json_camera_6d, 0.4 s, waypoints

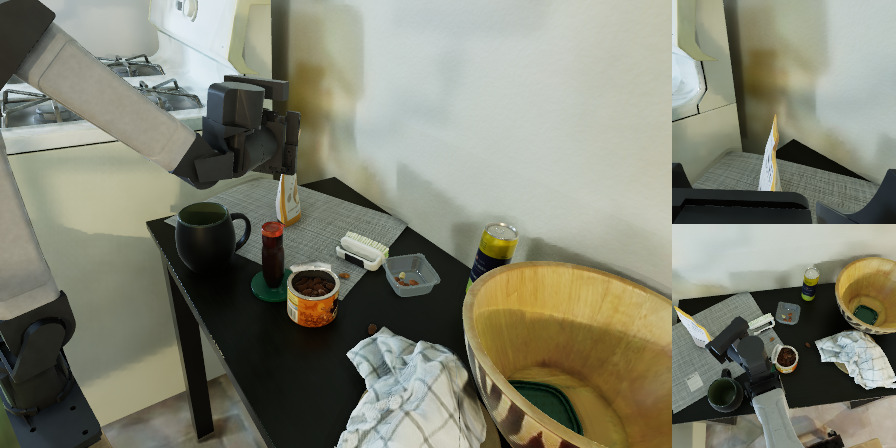R -103 -120 767, 22 -37 90, 97 17 -17, 57. Camera 503, 6 -85 -52
{"arm": {"position": [-0.103, -0.120, 0.767], "rotation": [0.095, -0.912, -0.398, 0.970, 0.175, -0.169], "gripper": 0.057}}

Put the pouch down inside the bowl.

{"arm": {"position": [-0.108, -0.114, 0.787], "rotation": [0.072, -0.897, -0.436, 0.980, 0.146, -0.138], "gripper": 0.057}}
